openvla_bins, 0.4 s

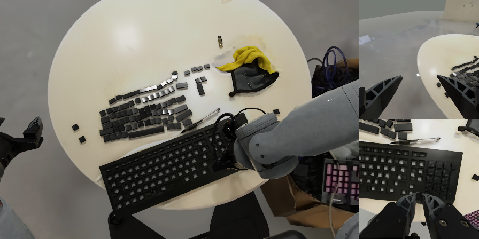R 135 104 766, -8 21 97, 90 -41 16, 13. L -378 4 700, -3 -54 84, 100 -1 3, 79. Camera 798, 0 -38 -93

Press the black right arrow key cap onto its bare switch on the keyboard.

126 131 131 128 132 140 0 128 128 128 128 128 128 255
